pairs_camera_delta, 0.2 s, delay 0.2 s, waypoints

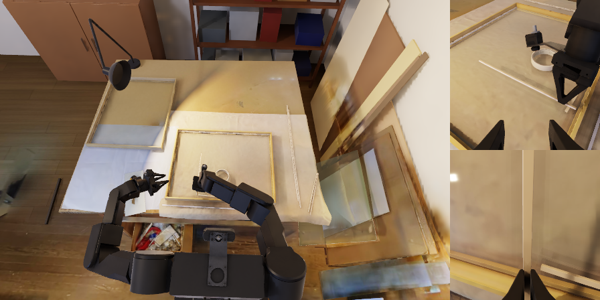R -144 211 1377, -36 48 80, 93 22 29, 4. L -293 141 1261, 80 -23 55, 52 72 -46, 33. Camera 1330, 1 -53 -85

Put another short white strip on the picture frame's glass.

R: position x=-8 y=+13 z=+13 rotation rx=-0.3 ry=-0.1 rz=+0.3 grip=-4 | L: position x=+1 y=+0 z=-1 rotation rx=+0.0 ry=+0.1 rz=+0.0 grip=+2
